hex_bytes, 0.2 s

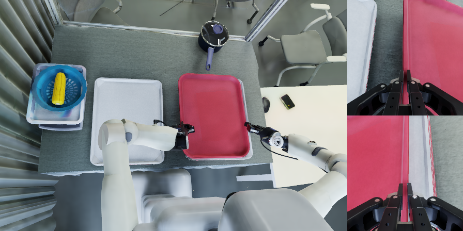R 580 1008 284, -31 77 56, 94 34 5, 9. L 236 1010 269, 25 77 59, 94 -34 5, 9. Camera 1140, 19 94 29, 98 -19 0

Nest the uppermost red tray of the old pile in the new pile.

8178EE7E7800800800FFF7AF8CF86F8027F57F5FFF
